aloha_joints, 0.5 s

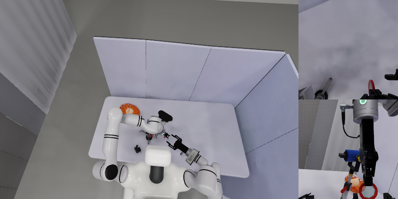R joints -25 105 -104 -90 -55 -59 50, 276 -104 197, 59 79 -14, 79 -54 28, 51. L joints -99 -82 152 94 90 58 -241, 299 -65 211, 15 -27 -95, -58 -80 14, 3. Camera -119 42 1399, 50 1 -86, 6 -100 2
[-1.732, -1.436, 2.654, 1.634, 1.571, 1.015, -4.210, 0.05, -0.439, 1.837, -1.813, -1.569, -0.962, -1.032, 0.868, 0.80]

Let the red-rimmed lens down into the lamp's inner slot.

[-1.763, -1.348, 2.593, 1.601, 1.442, 1.128, -3.898, 0.00, -0.440, 1.836, -1.812, -1.567, -0.960, -1.035, 0.865, 0.80]
